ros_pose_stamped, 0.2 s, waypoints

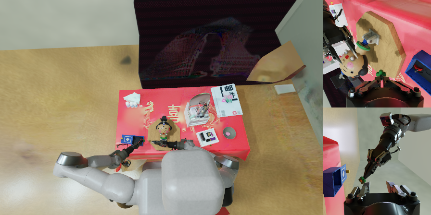R 328 115 178, 17 98 6, 0 -6 100, 38. L 348 202 145, 59 -61 -53, -1 65 -76, 4. Camera 37 33 1491, 41 0 -91, -3 -100 -2
right_pose: {position: {x: 0.3281, y: 0.1147, z: 0.1782}, orientation: {x: 0.064, y: 0.682, z: 0.726, w: 0.060}}
right_gripper: {position: 0.0377}
left_pose: {position: {x: 0.3480, y: 0.2021, z: 0.1450}, orientation: {x: -0.136, y: 0.863, z: -0.398, w: 0.280}}
left_gripper: {position: 0.0043}

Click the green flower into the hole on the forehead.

right_pose: {position: {x: 0.3291, y: 0.1139, z: 0.1772}, orientation: {x: 0.063, y: 0.684, z: 0.724, w: 0.060}}
right_gripper: {position: 0.0380}
left_pose: {position: {x: 0.3375, y: 0.1874, z: 0.1600}, orientation: {x: -0.201, y: 0.784, z: -0.512, w: 0.286}}
left_gripper: {position: 0.0000}
